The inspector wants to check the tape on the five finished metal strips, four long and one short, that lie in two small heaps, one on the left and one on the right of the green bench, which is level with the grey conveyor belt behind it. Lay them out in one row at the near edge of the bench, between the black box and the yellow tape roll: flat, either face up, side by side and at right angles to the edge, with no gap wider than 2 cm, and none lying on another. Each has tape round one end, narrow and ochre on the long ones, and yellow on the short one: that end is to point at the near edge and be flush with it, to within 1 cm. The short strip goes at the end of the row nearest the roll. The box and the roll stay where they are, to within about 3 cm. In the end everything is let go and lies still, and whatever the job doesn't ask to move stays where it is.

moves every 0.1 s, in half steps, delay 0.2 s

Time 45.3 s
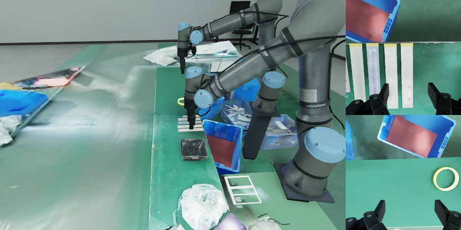C534 R516620566500600499504499400087 L523647450501600499506499400083

L502394500
L500418500
L502460498
L500482498
hold
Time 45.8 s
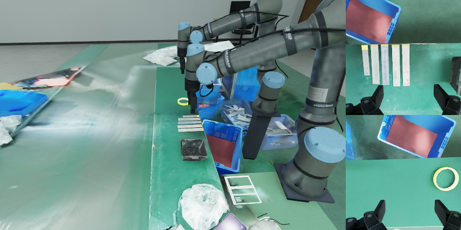C534 R516620566500600499504499400087 L523625450501600500506500400087

hold
hold
hold
hold
hold
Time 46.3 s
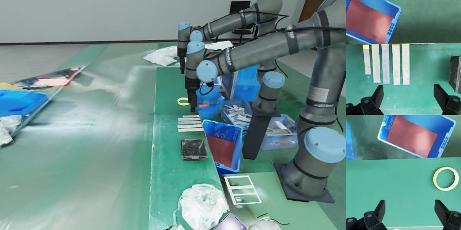C534 R516620566500600499504499400087 L523625450501600500506500400087

hold
hold
hold
hold
hold
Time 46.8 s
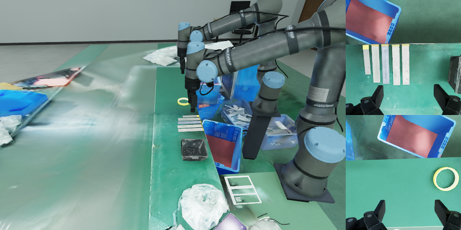C534 R516620566500600499504499400087 L523625450501600500506500400087

hold
hold
hold
hold
hold
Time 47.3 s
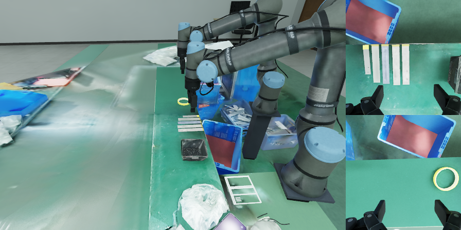C534 R516620566500600499504499400087 L523625450501600500506500400087

done
